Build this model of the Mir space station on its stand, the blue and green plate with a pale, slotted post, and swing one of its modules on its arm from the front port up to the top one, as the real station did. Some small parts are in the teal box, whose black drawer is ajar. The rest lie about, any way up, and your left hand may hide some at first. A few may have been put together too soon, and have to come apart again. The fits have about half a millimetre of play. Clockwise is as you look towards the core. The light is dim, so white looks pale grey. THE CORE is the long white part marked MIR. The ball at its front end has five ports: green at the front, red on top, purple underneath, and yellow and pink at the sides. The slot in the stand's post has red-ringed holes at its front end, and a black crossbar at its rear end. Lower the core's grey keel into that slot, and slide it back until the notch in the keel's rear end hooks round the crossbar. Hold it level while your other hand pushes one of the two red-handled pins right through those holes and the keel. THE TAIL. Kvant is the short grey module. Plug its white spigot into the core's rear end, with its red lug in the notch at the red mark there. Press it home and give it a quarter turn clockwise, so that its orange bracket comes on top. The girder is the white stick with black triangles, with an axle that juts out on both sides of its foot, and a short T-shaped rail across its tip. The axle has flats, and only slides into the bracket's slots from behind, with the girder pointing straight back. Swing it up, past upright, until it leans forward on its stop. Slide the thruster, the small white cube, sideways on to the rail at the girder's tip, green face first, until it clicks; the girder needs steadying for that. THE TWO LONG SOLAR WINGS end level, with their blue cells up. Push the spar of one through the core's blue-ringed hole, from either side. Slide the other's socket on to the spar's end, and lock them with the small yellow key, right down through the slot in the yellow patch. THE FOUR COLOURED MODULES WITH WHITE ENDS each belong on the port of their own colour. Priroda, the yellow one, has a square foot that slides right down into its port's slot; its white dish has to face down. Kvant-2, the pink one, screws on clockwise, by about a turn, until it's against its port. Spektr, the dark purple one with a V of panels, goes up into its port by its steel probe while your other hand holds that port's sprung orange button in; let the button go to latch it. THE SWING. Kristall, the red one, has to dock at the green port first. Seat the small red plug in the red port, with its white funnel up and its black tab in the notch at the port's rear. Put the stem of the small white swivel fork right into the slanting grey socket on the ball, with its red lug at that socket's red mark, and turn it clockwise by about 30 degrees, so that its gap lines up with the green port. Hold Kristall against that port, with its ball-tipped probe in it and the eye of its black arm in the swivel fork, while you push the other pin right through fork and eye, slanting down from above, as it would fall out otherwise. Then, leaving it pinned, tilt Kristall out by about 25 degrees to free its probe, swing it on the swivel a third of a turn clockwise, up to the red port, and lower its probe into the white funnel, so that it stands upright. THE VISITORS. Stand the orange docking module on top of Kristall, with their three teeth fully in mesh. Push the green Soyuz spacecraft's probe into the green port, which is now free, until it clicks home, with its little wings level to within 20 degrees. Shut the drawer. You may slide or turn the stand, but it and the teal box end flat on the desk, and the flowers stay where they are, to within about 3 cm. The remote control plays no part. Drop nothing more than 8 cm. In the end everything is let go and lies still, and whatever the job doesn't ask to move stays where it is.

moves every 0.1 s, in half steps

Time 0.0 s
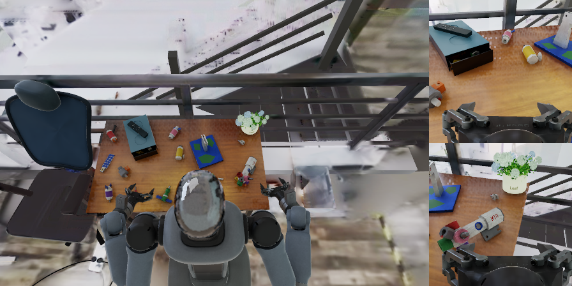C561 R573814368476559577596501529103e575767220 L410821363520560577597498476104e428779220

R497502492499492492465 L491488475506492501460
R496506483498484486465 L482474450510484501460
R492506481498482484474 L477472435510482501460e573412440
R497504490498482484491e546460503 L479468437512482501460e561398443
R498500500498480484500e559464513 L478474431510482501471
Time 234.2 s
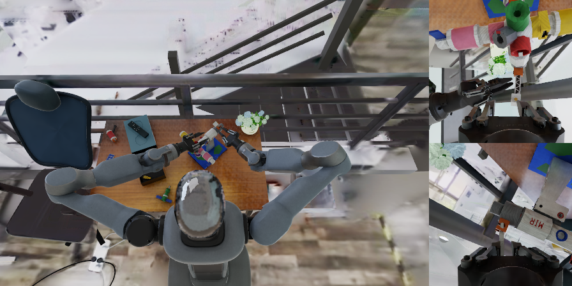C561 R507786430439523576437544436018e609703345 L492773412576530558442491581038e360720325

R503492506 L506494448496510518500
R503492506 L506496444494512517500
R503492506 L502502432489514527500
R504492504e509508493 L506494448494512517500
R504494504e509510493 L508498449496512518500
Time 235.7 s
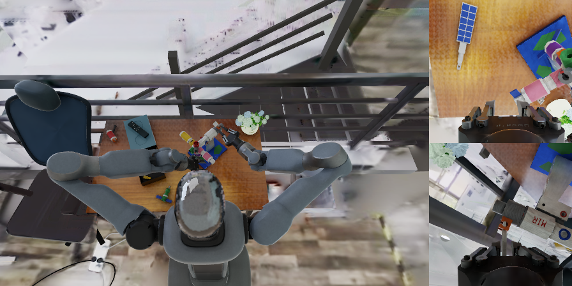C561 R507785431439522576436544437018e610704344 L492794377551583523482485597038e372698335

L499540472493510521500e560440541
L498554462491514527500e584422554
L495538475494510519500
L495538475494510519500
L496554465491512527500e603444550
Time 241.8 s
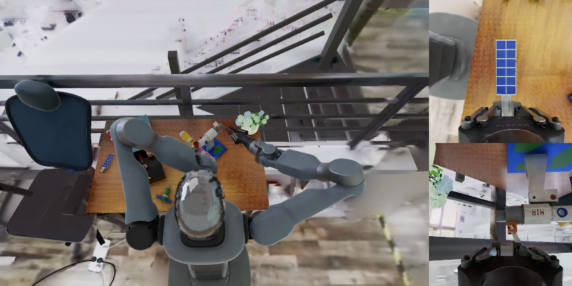C561 R519784430437530572424497435018e622709327 L492820356503600498475503597017e428677359

R536490504475508523500 L503444512502462500490
R536490502473508523500 L505444513502462500490
R536490504473508525500 L505446513502464500490
R536488504475508525500 L504446515502464500490
R538490504475508523500 L504446517502462500490e486466464
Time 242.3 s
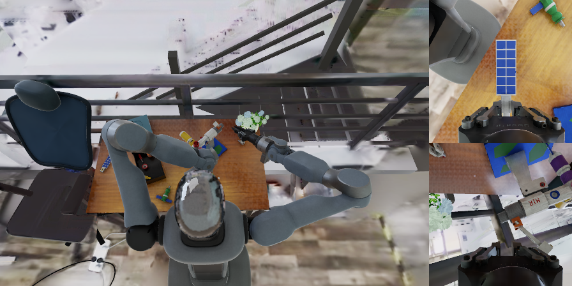C561 R527783429435534568425464445018e626712319 L492807358503600498443504582017e427665350

R538490504475508523500 L504444517502462500490e482474468
R522496505473508523500 L504444515502462498490
R505504505473508523500 L506444515504464500490
R486510500473508523500e499510512 L504448519502462500490e483482472
R476518499473508523500e496512520 L504450521502462500490e473494487
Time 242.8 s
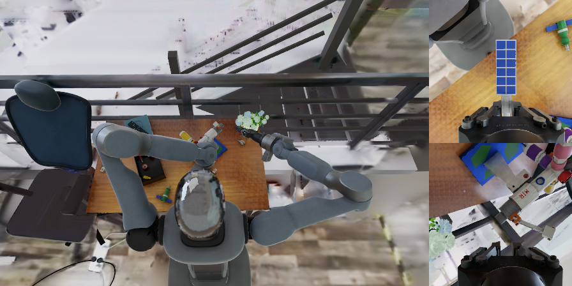C561 R528783429432535564432436463018e627714317 L492793359502600498418503557017e425659342

R470520499473508523500 L512466532502462498490
R470520497473506523500 L519480544502462500490
R470518497473506523500 L516492554502462500490e500524530
R472518499471506523500 L517494560502462500490e489538543
R472518497473506523500 L524498553498460498490
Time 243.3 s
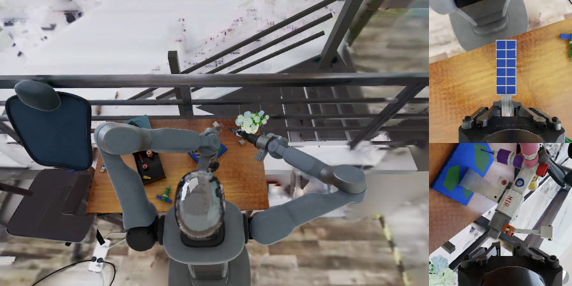C561 R520787429428536559447416486018e624715324 L496790369503600499403503526017e424663346

R474518499473506523500 L526496557500460500490
R472520497471506523500 L519498559502462500490e504534537
R472518501473506523500 L519500559502462500490e493546543
R470518499473506523500e491522521 L524500551498460498490
R472520499473508523500e494524519 L524498555500460500490
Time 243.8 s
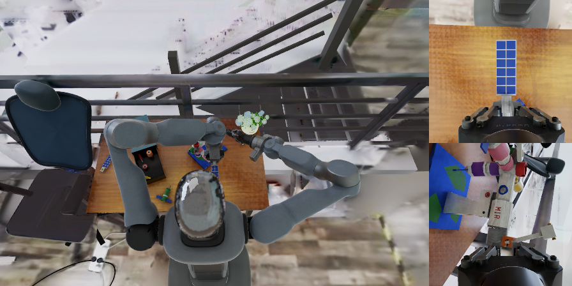C561 R513791428424534555467406511018e622717330 L501790382502600499400502491017e427669353

R484514498484504512500 L519498559500460500490e506538533
R494508497 L517498558500460500490e500548538
L522504553500462498490
L520506549500462500490
L512526538500460502490e509542529
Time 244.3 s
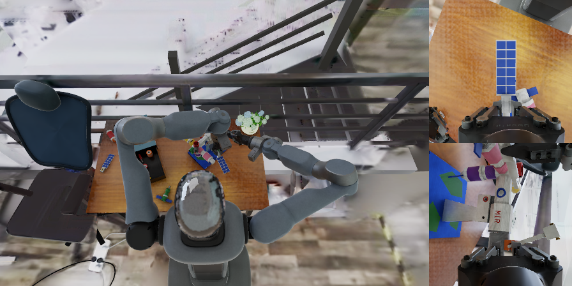C561 R511792428423533554470406516018e621719332 L506791393502600499410501457017e431677360

L506540533502460500490e498554534
L508546519498464498490
L508538519500468500490
L504530517500476500490
L496518518500488500490e486538516
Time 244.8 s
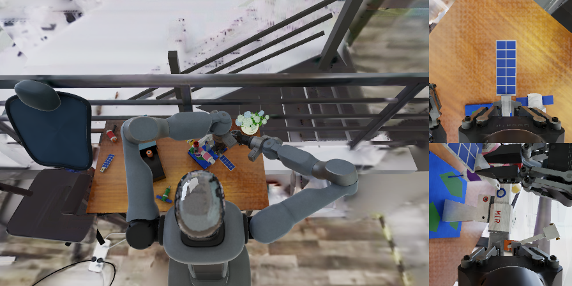C561 R511792428423533554470406516018e621719332 L507800397502600499424501435017e432686366

L487508523502492500490e476536515
L490504517500494498490
L490502513
L490502515
L490502515502496500490
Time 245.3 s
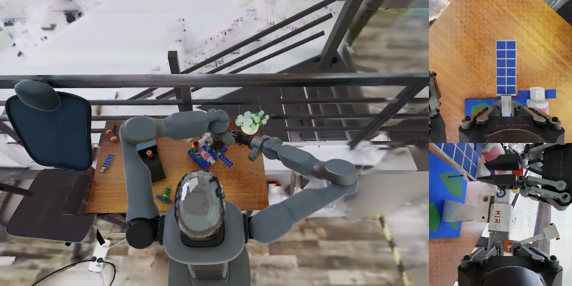C561 R511792428423533554470406516018e621719332 L505802400502600499426501433017e428691368

L488502515e487520507
L488502515e485522508
L495502509498496500490
L497500508
L499500506
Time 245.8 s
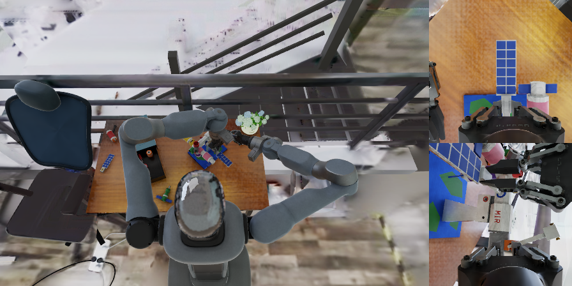C561 R511792428423533554470406516018e621719332 L503802402502600499428500431017e426694369

hold
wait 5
L497500506
L493500509502500502490
L493500507
L491500505
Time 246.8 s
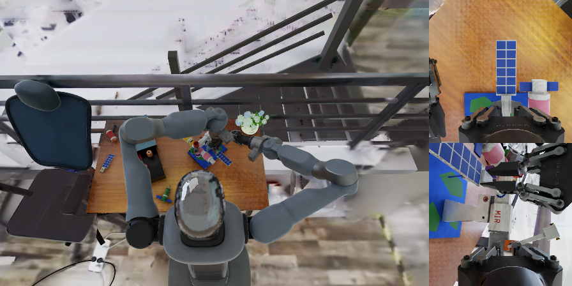C561 R511792428423533554470406516018e621719332 L503802403501600499428500431017e426694369

L491498509
L488498513
L489498511e486510502
L487500511e486510502
L491500509
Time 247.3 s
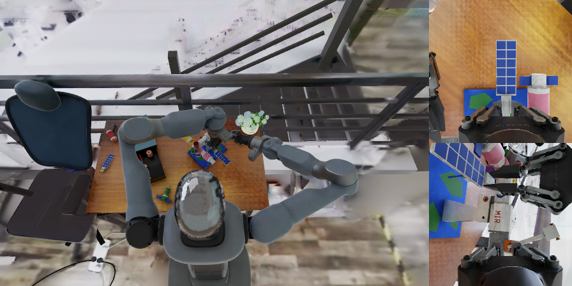C561 R511792428423533554470406516018e621719332 L501802405501600500428500431017e425695369

L491498511
L491500511
L489500511
L489500511
L488500513
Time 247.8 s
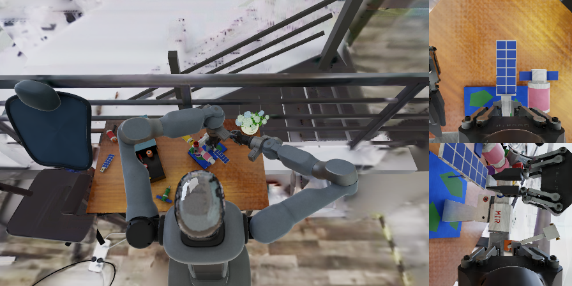C561 R511792428423533554470406516018e621719332 L499802406501600500428500431017e424695369

L489500511
L489500511
L489500511
L488500513
L489500511
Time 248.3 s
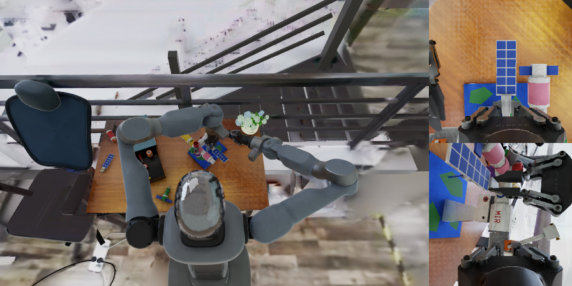C561 R511792428423533554470406516018e621719332 L498802408501600499427500431017e424696369

L489500511
L486500515
L484500516
L488500513
L491500511
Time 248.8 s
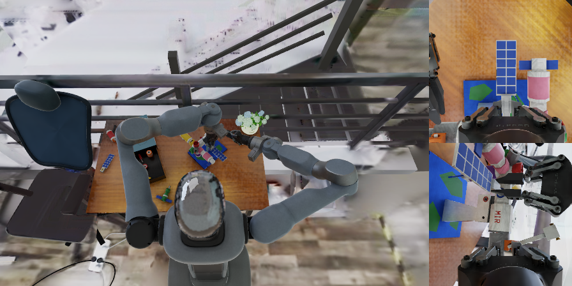C561 R511792428423533554470406516018e621719332 L496802409501600499428500431017e423696369

L488500513
L486500515
L488500513
L491500511
L488500513
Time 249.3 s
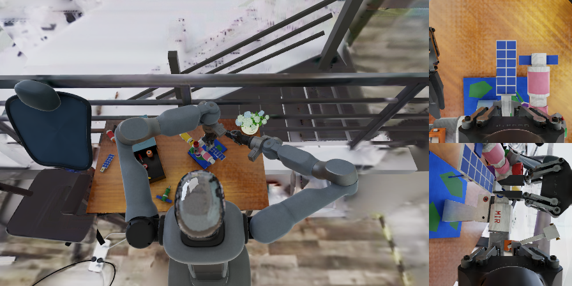C561 R511792428423533554470406516018e621719332 L495802411501600499427500431017e422696369

L486500516
L488500515
L488500513
L488500513
L488500515
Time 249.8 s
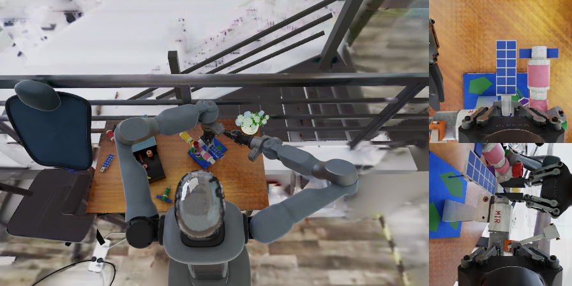C561 R511792428423533554470406516018e621719332 L493802413501600499428500431017e421696369

L491500511
L493500509
L495500507
L495500505
L495500505
L497500506
L497500506
L497500506
L500500500
hold
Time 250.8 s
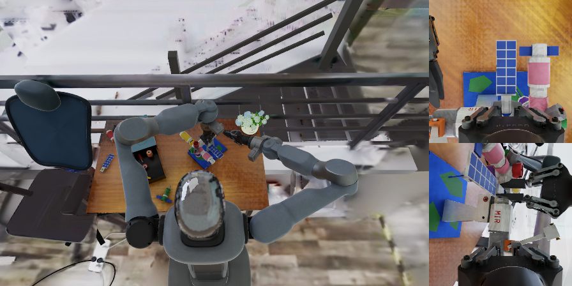C561 R511792428423533554470406516018e621719332 L492802414501600499428500431017e421696369

hold
hold
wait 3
L500500500500500500514
L500500500500500500512
L500500500500500500510
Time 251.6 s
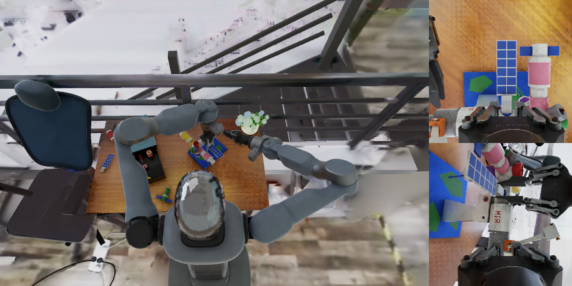C561 R511792428423533554470406516018e621719332 L492802414501600500428500431026e421696368

hold
hold
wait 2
L500474500
L500446500
L504424504512500501500
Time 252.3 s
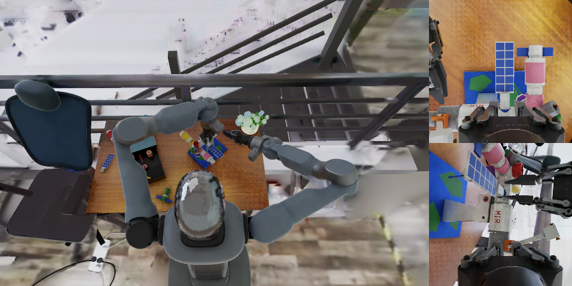C561 R511792428423533554470406516018e621719332 L492798413500600499428500431027e421694368

L503420506522500503500
L490426497530504505500
L474432495533504508500
L453466488529508507500e461444451
L435496486525510509500e451462454
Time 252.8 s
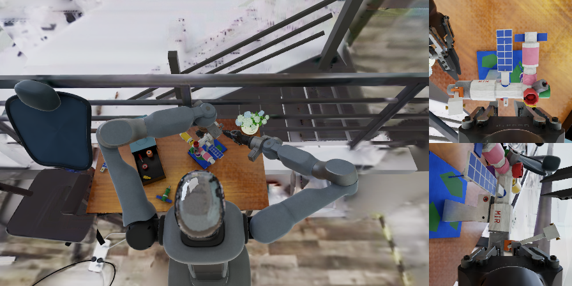C561 R511792428423533554470406516018e621719332 L485781415496596528426515435027e413679357

L429512484521506509500
L438512483519508508500
L433514484517510508500
L429516484517510508500
L455510487509506505500
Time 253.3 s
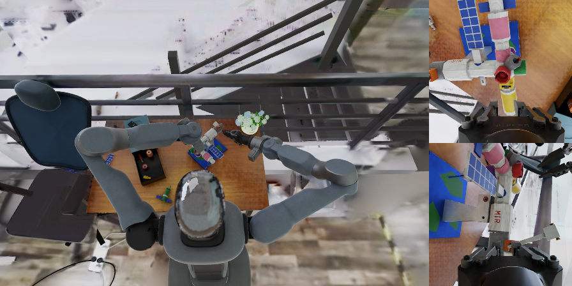C561 R511792428423533554470406516018e621719332 L468783413492589544421521443027e400676348

L458512483507508507500
L442510493513512508500
L427516485513512510500
L457512485507508505500e477490471
L459510487505508505500
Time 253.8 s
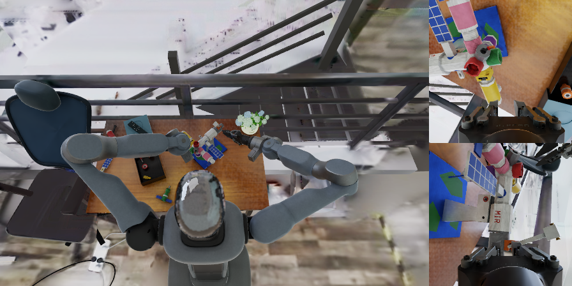C561 R511792428423533554470406516018e621719332 L455786412491584553415521452027e392675340

L441510491509512509500
L427516485511514509500
L457512487505508505500
L457512487504508504500
L442508493507514507500
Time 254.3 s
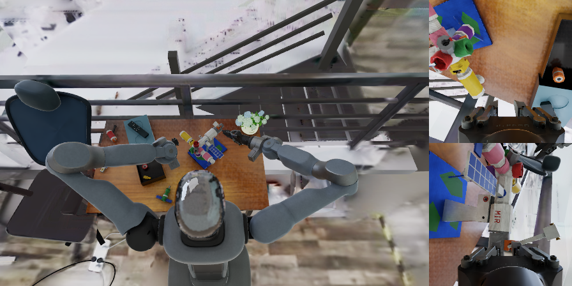C561 R511792428423533554470406516018e621719332 L441788411492579561409519463027e383676331

L427518483507514509500
L457510487503508506500
L457512487499508506500e462520461
L442510493503514508500e448528442
L425518487503514508500
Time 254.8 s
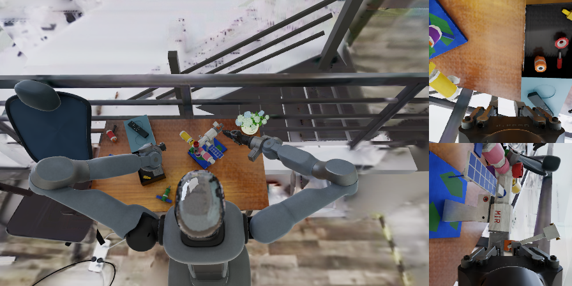C561 R511792428423533554470406516018e621719332 L428790409493576565405514474027e373680320

L459510491502508504500
L457508491498508504500
L443508491499516506500
L422514493499514508500
L452508496499506506500
